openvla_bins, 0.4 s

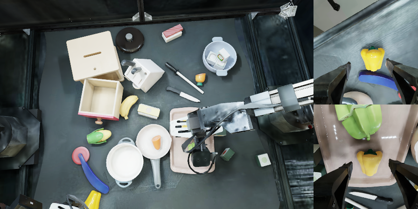R 113 82 681, -2 24 97, -100 6 -4, 60. L -202 319 607, 1 28 96, -93 -34 11, 60. Camera 714, 1 -24 -97

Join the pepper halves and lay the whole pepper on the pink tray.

128 130 137 128 128 128 255 128 131 139 129 127 127 255
